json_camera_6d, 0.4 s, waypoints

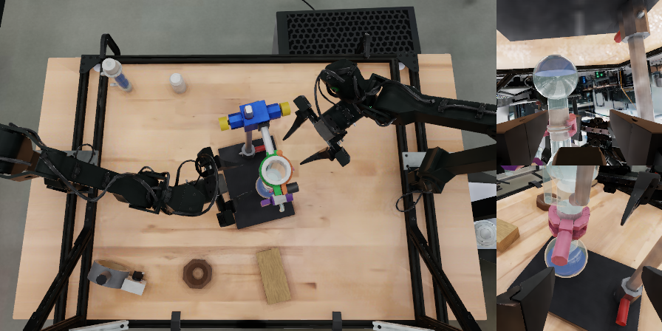R 109 -38 791, -74 56 36, -60 -80 1, 62. L -10 31 814, 87 -25 43, -32 -94 9, 62. Camera 949, -1 -21 -98
{"right": {"position": [0.109, -0.038, 0.791], "rotation": [-0.298, 0.209, -0.931, -0.597, -0.802, 0.011], "gripper": 0.062}, "left": {"position": [-0.010, 0.031, 0.814], "rotation": [-0.387, 0.216, 0.896, -0.319, -0.944, 0.090], "gripper": 0.062}}

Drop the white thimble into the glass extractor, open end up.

{"right": {"position": [0.064, -0.094, 0.823], "rotation": [0.027, 0.516, -0.856, -0.555, -0.705, -0.442], "gripper": 0.063}, "left": {"position": [-0.055, -0.026, 0.840], "rotation": [-0.459, 0.335, 0.823, -0.566, -0.824, 0.020], "gripper": 0.062}}
